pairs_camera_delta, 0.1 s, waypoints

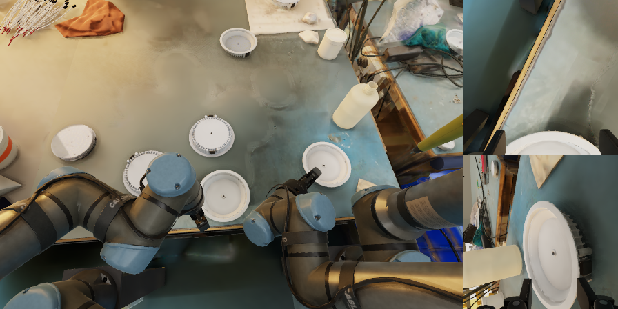R 258 68 709, 66 -31 69, -40 63 66, 46. L -109 157 645, -5 41 91, -52 -79 33, 87. Camera 731, 5 -42 -91

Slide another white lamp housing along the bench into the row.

R: position x=-2 y=-1 z=-4 rotation rx=-0.4 ry=-0.2 rz=+0.0 grip=-1 | L: position x=-1 y=+0 z=+0 rotation rx=+0.0 ry=-0.1 rz=+0.0
